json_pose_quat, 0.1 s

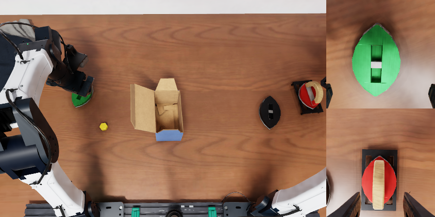R 387 -493 137, 41 4 -91, 11 -99 1, 43. L 402 321 76, 11 -4 -99, -33 -94 0, 92. Camera 61 32 795, 34 0 -94, 0 -100 0
{"right": {"position": [0.387, -0.493, 0.137], "rotation": [0.007, -0.976, -0.053, -0.212], "gripper": 0.043}, "left": {"position": [0.402, 0.321, 0.076], "rotation": [0.012, 0.984, -0.166, 0.060], "gripper": 0.092}}

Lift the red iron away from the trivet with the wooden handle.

{"right": {"position": [0.381, -0.484, 0.108], "rotation": [0.019, -0.978, -0.050, -0.199], "gripper": 0.036}, "left": {"gripper": 0.093}}
